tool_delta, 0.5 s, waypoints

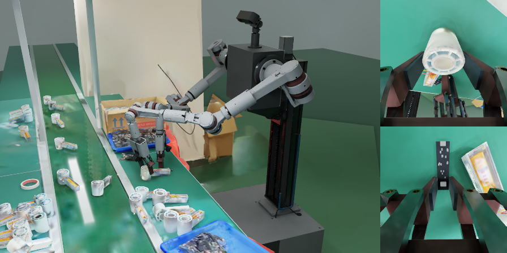R -146 865 1759, 1 100 -1, -6 -1 -100, 19. L -207 834 1671, 17 95 27, -73 -5 68, 55. Camera 880, 0 34 94, 100 0 0

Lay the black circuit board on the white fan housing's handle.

R498498454500500500498 L500500500500500500495
